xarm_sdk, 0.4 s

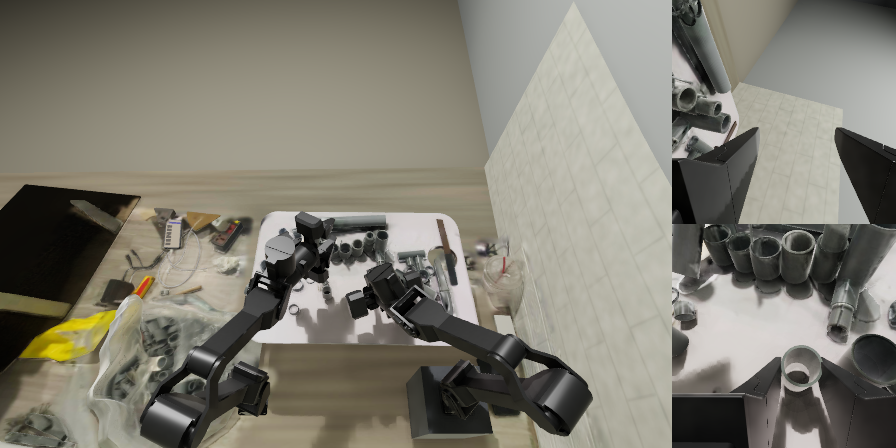R 258 -60 46, 65 24 -72, 34 -94 0, 22. L 334 49 192, 79 -58 -20, 27 4 96, 53. Camera -114 30 914, 54 1 -84, 0 -100 -2
right.set_servo_cartesian([258.5, -59.7, 46.2, -179.6, -43.5, 19.9])
right.set_gripper_position(222)
left.set_servo_cartesian([334.5, 49.0, 191.6, 101.5, 10.8, 56.0])
left.set_gripper_position(527)

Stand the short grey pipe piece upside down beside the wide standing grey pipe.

right.set_servo_cartesian([258.3, -59.8, 41.1, -179.8, -43.6, 20.1])
right.set_gripper_position(179)
left.set_servo_cartesian([334.5, 49.1, 191.4, 101.5, 10.8, 56.0])
left.set_gripper_position(534)
